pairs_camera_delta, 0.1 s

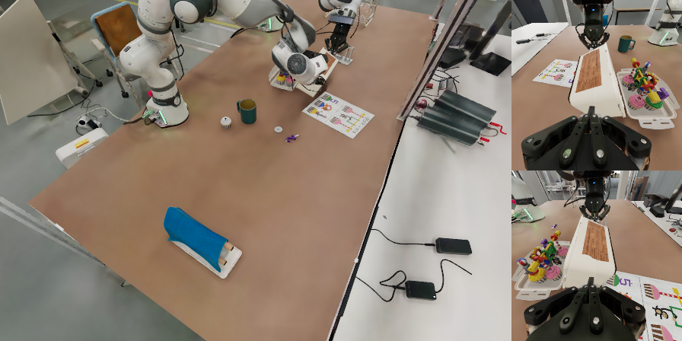R 279 -429 1226, 39 -14 91, 87 37 -32, 0. L 397 -598 1344, -35 92 17, -87 -38 32, 0. Camera 858, -3 -59 -81

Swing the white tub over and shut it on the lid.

R: position x=+2 y=-2 z=+2 rotation rx=+0.0 ry=-0.2 rz=+1.1 | L: position x=-1 y=+4 z=-3 rotation rx=+0.3 ry=-0.7 rz=+0.0 grip=-1
